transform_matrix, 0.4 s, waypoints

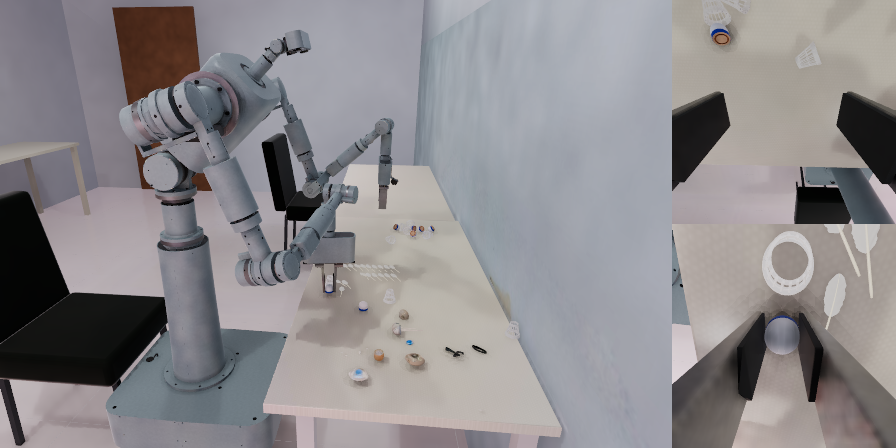R 288 -60 24, 0 1 -100, 99 14 0, 25. L 449 414 160, -2 1 -100, 1 -100 -1, 88. Camera 425 -1216 657, -9 93 -34, 100 10 0
right matrix: -0.144 0.990 0.000 0.288 0.990 0.144 0.010 -0.060 0.009 0.002 -1.000 0.024; gripper: 0.025
left matrix: 1.000 0.010 -0.024 0.449 0.010 -1.000 0.011 0.414 -0.024 -0.011 -1.000 0.160; gripper: 0.088

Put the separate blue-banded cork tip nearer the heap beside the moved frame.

right matrix: -0.152 0.988 0.000 0.287 0.988 0.152 0.009 -0.060 0.009 0.002 -1.000 0.021; gripper: 0.037
left matrix: 1.000 0.011 -0.023 0.449 0.011 -1.000 0.012 0.414 -0.023 -0.013 -1.000 0.160
